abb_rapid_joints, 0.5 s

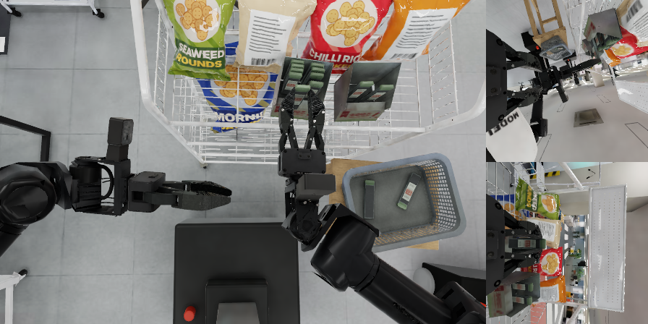R joints -4 -34 49 -113 -25 -2 -56, 490 -130 175, 100 -7 -7, -7 -100 1, 28. L joints -23 53 -44 -99 97 51 -44, 293 22 194, -9 -100 1, -28 4 96, 43. Camera 300 6 697, 11 -3 -99, -2 -100 3
T_ROB_R: MoveAbsJ [-4.1,-33.7,48.6,-113.3,-25.0,-1.7,-56.1], vmax, fine, tool0;
T_ROB_R: g_MoveTo 28.3;
T_ROB_L: MoveAbsJ [-23.0,53.3,-44.1,-99.4,97.3,51.0,-43.7], vmax, fine, tool0;
T_ROB_L: g_MoveTo 42.7;

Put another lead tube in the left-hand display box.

T_ROB_R: MoveAbsJ [-5.1,-32.6,49.0,-109.0,-23.3,-6.2,-53.8], vmax, fine, tool0;
T_ROB_R: g_MoveTo 17.3;
T_ROB_L: g_MoveTo 43.5;
